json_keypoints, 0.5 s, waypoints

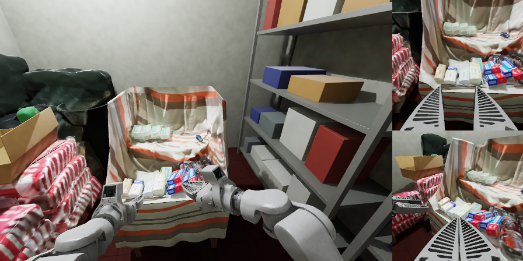R 478 72 103, 62 66 -42, 73 -69 0, 0. L 468 283 42, 82 12 -56, 14 -99 -1, 73. Base. Camera 37 27 566, 89 0 -46, 0 -100 0
{"right": {"points": [403.1, -7.0, 153.3, 470.5, 79.0, 102.8, 485.1, 65.3, 102.8]}, "left": {"points": [369.4, 269.3, 109.7, 474.0, 237.2, 42.0, 461.4, 329.2, 42.6]}, "base": [0.0, 0.0, 0.000]}

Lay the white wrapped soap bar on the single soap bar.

{"right": {"points": [403.1, -7.0, 153.3, 470.6, 79.0, 102.8, 485.1, 65.2, 102.7]}, "left": {"points": [369.4, 269.5, 109.8, 473.9, 237.4, 42.0, 461.5, 329.0, 42.6]}, "base": [23.8, -5.8, -0.008]}
